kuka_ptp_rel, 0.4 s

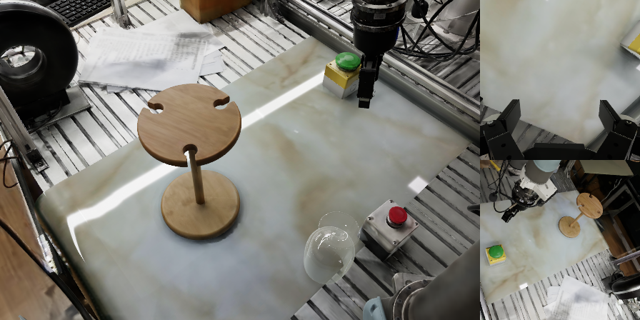R joints -32 -90 99 -94 -98 -61, 415 -193 143, -14 -7 -99, 51 -86 -1, 87. Camera 130 396 709, 45 -40 -80, -65 -76 1

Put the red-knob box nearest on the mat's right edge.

PTP_REL {A1 4.72, A2 -17.92, A3 11.95, A4 3.13, A5 -1.12, A6 -18.61}
GRIP(87.0)
